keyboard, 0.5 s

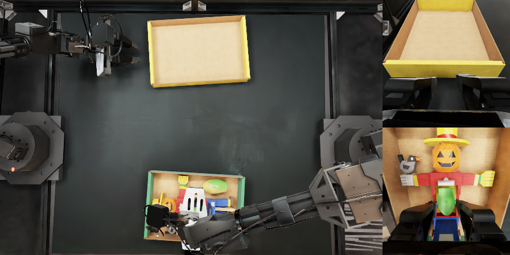R 12 804 -169, 0 100 0, 7 0 100, 32. L -160 801 274, 86 51 5, 6 -1 -100, 24. Camera 847, 0 100 7, 100 0 0

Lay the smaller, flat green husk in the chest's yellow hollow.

R> z11 L> x1
